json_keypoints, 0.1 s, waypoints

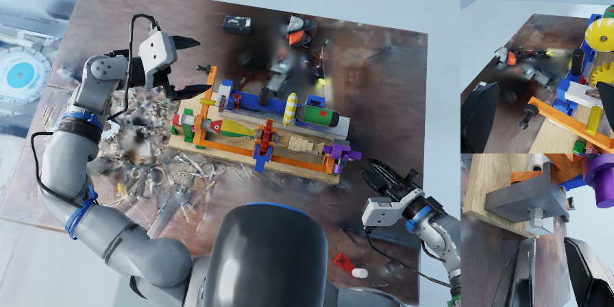R 269 -173 88, 65 68 -34, 46 0 89, 23. L 363 164 193, 46 -83 -32, -89 -44 -13, 78. Camera -1 41 859, 31 6 -95, 19 -98 0
{"right": {"points": [190.2, -254.4, 128.8, 258.5, -172.9, 69.1, 278.5, -173.1, 107.4]}, "left": {"points": [308.7, 264.1, 231.9, 319.6, 142.9, 187.0, 407.0, 185.8, 199.9]}}

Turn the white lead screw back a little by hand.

{"right": {"points": [200.8, -255.0, 139.3, 258.7, -173.4, 69.7, 285.1, -174.5, 103.6]}, "left": {"points": [308.0, 307.0, 205.1, 327.8, 187.1, 159.7, 412.1, 237.7, 170.4]}}
